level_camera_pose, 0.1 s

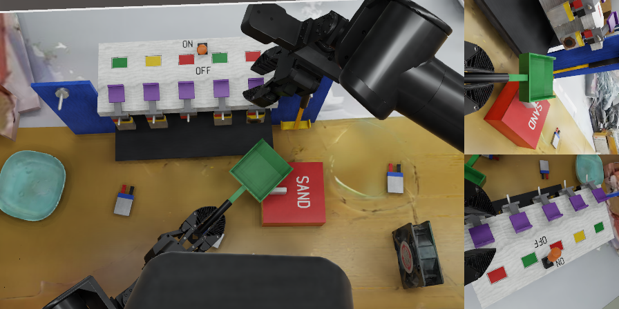R 41 832 365, -48 87 15, 30 0 95, 42. L -35 1001 158, 57 47 67, 71 14 -69, 14. Camera 1104, 0 96 27, 100 0 0
R510708341452587515530500595042 L491750289557547567571514431014

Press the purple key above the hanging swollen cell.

R510709341452587515530500595000 L491750292557547567571514431000
